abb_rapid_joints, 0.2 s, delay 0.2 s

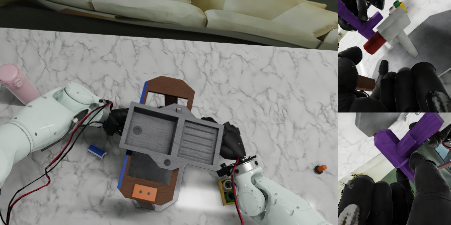R joints -48 -41 -2 -85 8 -15 -47, 472 -91 142, 13 99 0, -99 13 0, 21, tips 18 -134 185, 13 -161 183, -10 -138 116, 10 -132 107, 20 -121 92. L joints 11 -62 35 -57 -96 20 -35, 477 43 118, 2 -100 10, -4 -10 -99, 44, tips -11 128 195, -7 182 199, -10 135 108, 3 134 100, 19 124 93. Camera 168 -31 1122, 34 3 -94, 8 -100 0
T_ROB_R: MoveAbsJ [-47.7,-41.1,-1.9,-84.9,7.6,-15.4,-47.5], vmax, fine, tool0;
T_ROB_R: g_MoveTo 20.8;
T_ROB_R: Set_thumb [17.8,-134.1,185.4];
T_ROB_R: Set_index [12.5,-161.4,183.3];
T_ROB_R: Set_middle [-10.3,-138.0,115.9];
T_ROB_R: Set_ring [10.5,-132.5,107.2];
T_ROB_R: Set_little [20.1,-121.2,92.2];
T_ROB_L: MoveAbsJ [10.8,-61.8,35.4,-56.8,-96.4,19.6,-35.4], vmax, fine, tool0;
T_ROB_L: g_MoveTo 44.0;
T_ROB_L: Set_thumb [-10.9,127.7,194.6];
T_ROB_L: Set_index [-6.7,182.2,199.3];
T_ROB_L: Set_middle [-9.7,134.7,108.2];
T_ROB_L: Set_ring [3.0,134.0,100.4];
T_ROB_L: Set_little [19.4,123.8,92.5];

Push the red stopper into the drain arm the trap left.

T_ROB_R: g_MoveTo 0.0;
T_ROB_R: Set_thumb [17.7,-134.2,185.4];
T_ROB_R: Set_index [12.5,-161.5,183.4];
T_ROB_R: Set_ring [10.4,-132.5,107.1];
T_ROB_L: MoveAbsJ [11.1,-62.0,35.4,-56.5,-96.5,19.8,-35.7], vmax, fine, tool0;
T_ROB_L: g_MoveTo 42.5;
T_ROB_L: Set_thumb [-10.9,127.6,194.6];
T_ROB_L: Set_index [-6.9,182.5,199.4];
